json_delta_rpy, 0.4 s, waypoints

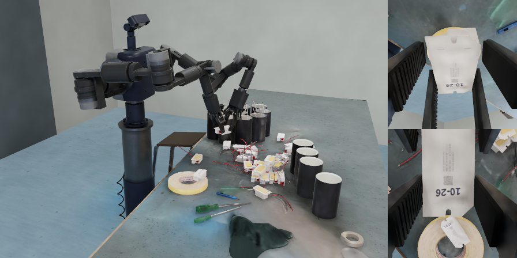R 476 -15 257, 21 25 -95, 77 -64 0, 42. L 504 20 258, -27 -33 -91, 77 -64 0, 54. Camera 958 -1669 885, -33 88 -34, 94 35 0

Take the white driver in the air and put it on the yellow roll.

{"right": {"position": {"x": -0.1, "y": -0.1, "z": -0.2}, "grip": 0.48}, "left": {"position": {"x": 18.6, "y": 21.9, "z": 35.4}, "rotation": {"roll": 0.1, "pitch": 0.0, "yaw": 0.0}, "grip": 0.75}}
